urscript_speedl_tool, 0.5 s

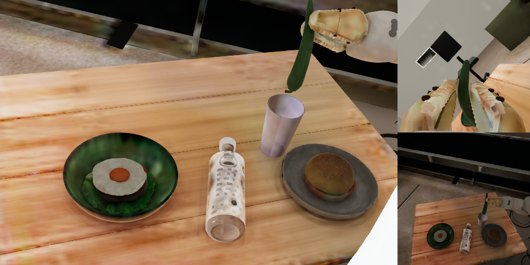R 249 427 775, -100 -7 3, -3 73 68, 18. Camera 704, 9 67 74, 99 -13 0

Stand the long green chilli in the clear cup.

speedl(in_tool([-0.027, 0.041, -0.006, 0.00, 0.00, 0.00]), a=5)
rq_move(255)
